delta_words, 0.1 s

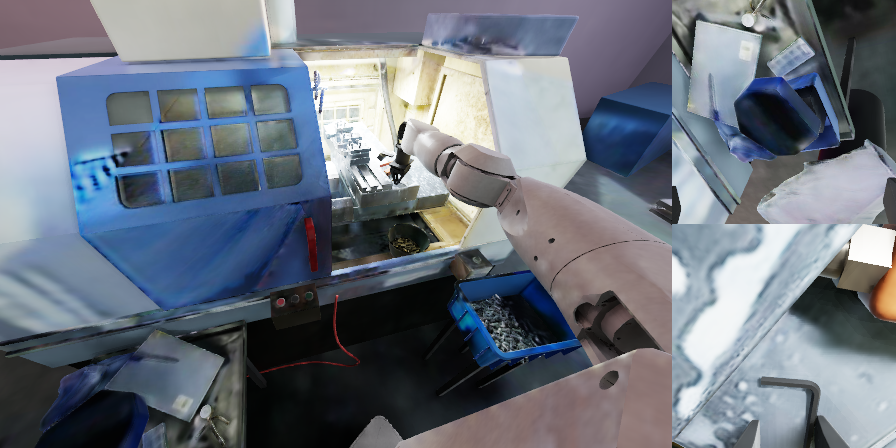R 267 542 848, -2 100 -2, 60 3 80, 23. L -293 349 -127, -18 94 29, -12 27 -96, 89. Base. Head -41 43. Camera 554, 0 69 73, 100 0 0

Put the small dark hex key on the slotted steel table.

R right 3 down 4 away 3 tipaway 1 tipright 1 close 6 L open 1
